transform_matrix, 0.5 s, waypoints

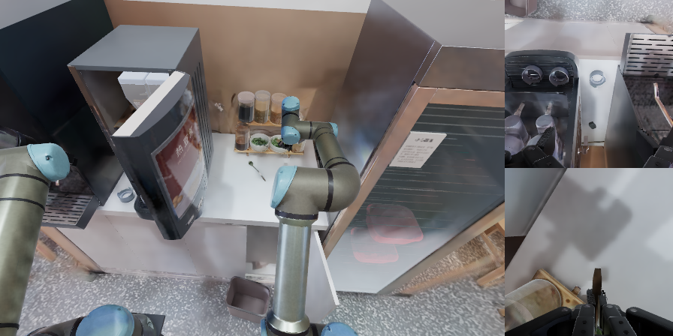R 846 -218 139, 20 -12 -97, -59 77 -22, 6. L 371 529 444, 51 1 -86, -2 100 0, 88. Camera -93 -59 969, 69 2 -73, 6 -100 3
right matrix: -0.780 -0.593 0.202 0.846 -0.620 0.774 -0.124 -0.218 -0.083 -0.222 -0.972 0.139; gripper: 0.006
left matrix: -0.861 -0.018 0.508 0.371 -0.016 1.000 0.008 0.529 -0.508 -0.001 -0.861 0.444; gripper: 0.088

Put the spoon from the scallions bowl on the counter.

right matrix: -0.796 -0.584 0.161 0.761 -0.596 0.802 -0.035 -0.168 -0.109 -0.124 -0.986 0.097; gripper: 0.000
